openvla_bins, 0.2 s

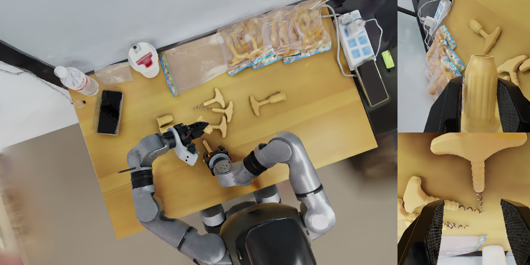R 48 61 917, -19 -34 92, -92 40 -4, 44. L 18 -11 795, 84 -31 45, -22 57 79, 24. Camera 978, 1 -4 -100

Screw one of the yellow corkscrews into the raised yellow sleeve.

127 129 129 128 128 120 135 129 128 126 131 133 128 0
